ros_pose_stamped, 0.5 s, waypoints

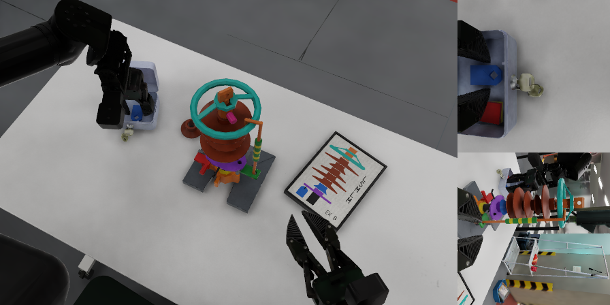R 438 -200 204, 63 75 -21, 77 -64 0, 19. L 562 280 16, 10 5 -99, -43 90 0, 37. Camera 157 -213 954, 40 22 -89, 49 -87 0
right_pose: {position: {x: 0.4379, y: -0.2001, z: 0.2041}, orientation: {x: -0.704, y: -0.327, z: -0.571, w: 0.267}}
right_gripper: {position: 0.0188}
left_pose: {position: {x: 0.5624, y: 0.2799, z: 0.0160}, orientation: {x: -0.219, y: 0.974, z: 0.014, w: 0.052}}
left_gripper: {position: 0.0371}

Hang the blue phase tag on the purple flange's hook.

right_pose: {position: {x: 0.4386, y: -0.1995, z: 0.2044}, orientation: {x: -0.704, y: -0.327, z: -0.571, w: 0.267}}
right_gripper: {position: 0.0186}
left_pose: {position: {x: 0.5617, y: 0.2772, z: 0.0200}, orientation: {x: -0.217, y: 0.974, z: 0.014, w: 0.057}}
left_gripper: {position: 0.0373}
